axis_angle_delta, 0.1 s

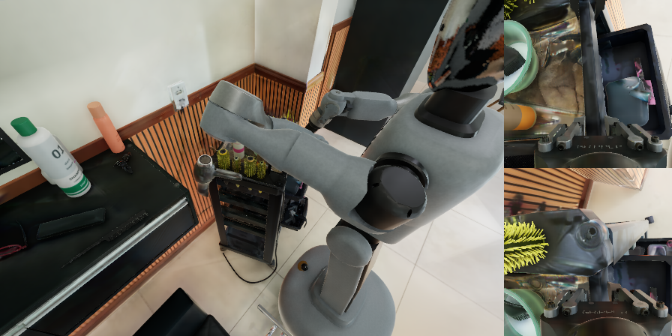R 429 -190 14, 33 20 -92, -88 -30 -38, 24. L 364 -37 15, 40 -23 -89, -90 -30 -32, 27. Camera 7 566 785, 46 -50 -74, -73 -68 1

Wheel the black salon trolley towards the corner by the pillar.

right position: -0.7 -1.8 -0.3; rotation: -0.06 0.33 -0.94 5.2; gripper: 2.0
left position: 1.9 -1.0 -0.2; rotation: 0.14 -0.18 -0.97 4.6; gripper: 1.6
